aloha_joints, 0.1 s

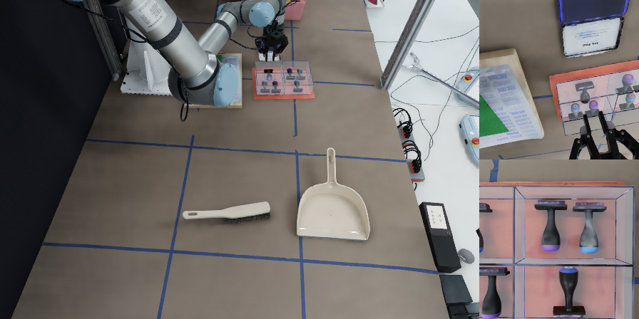R joints 32 -32 74 -93 111 150, 486 26 93, 0 0 -100, -99 -10 0, 27. L joints -41 -104 -100 -163 -126 -177, 413 174 217, 8 -76 -65, 99 -2 14, 37. Camera 417 -1132 1000, -3 57 -82, 100 6 1
[-0.724, -1.815, -1.747, -2.840, -2.193, -3.098, 0.43, 0.552, -0.554, 1.298, -1.620, 1.940, 2.627, 0.30]

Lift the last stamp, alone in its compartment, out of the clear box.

[-0.724, -1.815, -1.749, -2.837, -2.193, -3.097, 0.43, 0.552, -0.562, 1.299, -1.612, 1.940, 2.626, 0.31]
